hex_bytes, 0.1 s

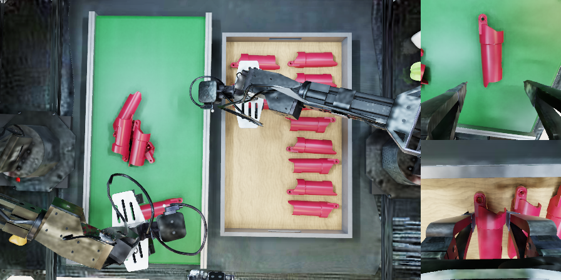R 70 854 123, 0 100 0, 2 0 100, 39. L -164 750 -151, 12 99 2, 21 -1 -98, 63. Camera 885, -3 100 3, 100 3 0

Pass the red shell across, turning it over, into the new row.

8037F87FF800800800FFD800800800800800800025
